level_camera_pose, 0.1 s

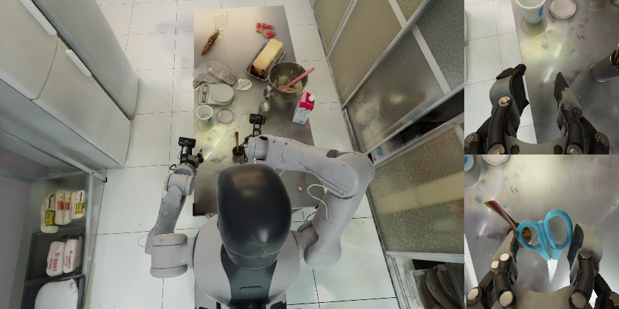R 103 963 475, -1 81 58, 99 8 -9, 69. L -178 976 420, 12 56 82, 99 0 -14, 34. Camera 1182, -1 93 38, 100 1 0
R526741369499581558599508491069 L456744355512556582599500486034

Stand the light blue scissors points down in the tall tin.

R517735372496571570600507499028 L456744355512556582599500486035
